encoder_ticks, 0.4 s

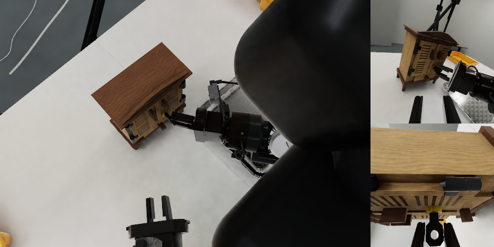R joints -31 -38 71 -93 98 46 127, 323 -27 123, 83 54 -10, -7 -8 -99, 21. L joints -34 71 -98 -113 -105 69 -66, 204 143 184, 79 -60 12, -60 -72 35, 23. Camera 106 162 884, 24 -24 -94, -71 -71 0
1696,1616,2859,992,3159,2568,3493,21,1663,2853,932,762,848,2831,1300,23

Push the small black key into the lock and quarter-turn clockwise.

1673,1640,2891,1070,3238,2637,3650,0,1663,2853,932,762,848,2831,1300,23
